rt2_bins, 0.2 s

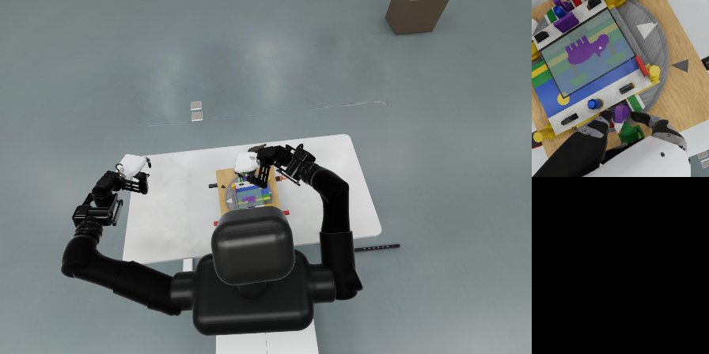R 455 20 152, -7 6 -100, 38 92 3, 22, tips -3 144 197, -3 169 212, -20 118 166, -41 123 160, -62 131 156. L 511 415 175, 27 -24 -93, 92 -20 32, 25, tips 13 119 201, 14 165 216, 27 115 170, 49 119 164, 70 124 158. Camera -108 -35 1151, 49 -3 -87, -8 -100 -1

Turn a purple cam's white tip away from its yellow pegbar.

0 126 127 133 128 128 128 178 128 128 128 128 128 128 128 128 128 128 128 128 128 128 128 128 128 128 128 128 128 175 128 128 128 128 128 128 128 128 128 128 128 128 128 128 128
